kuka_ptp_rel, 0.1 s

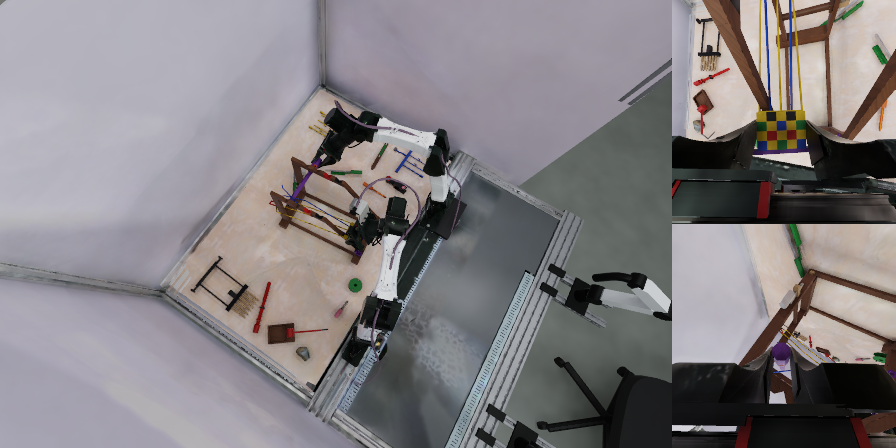R joints 12 111 110 -54 -15 100, 472 -124 248, 48 39 -78, -85 1 -52, 24. L joints -71 102 97 -76 -53 -64, 227 26 219, 78 18 -60, 5 -97 -23, 72. Camera 128 300 1298, 15 -24 -96, -84 -54 1

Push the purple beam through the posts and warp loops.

R: PTP_REL {A1 0.01, A2 0.05, A3 0.08, A4 -0.09, A5 0.00, A6 0.00}
R: GRIP(0.0)
L: PTP_REL {A1 0.01, A2 -0.05, A3 -0.04, A4 0.02, A5 0.05, A6 0.00}
L: GRIP(31.1)
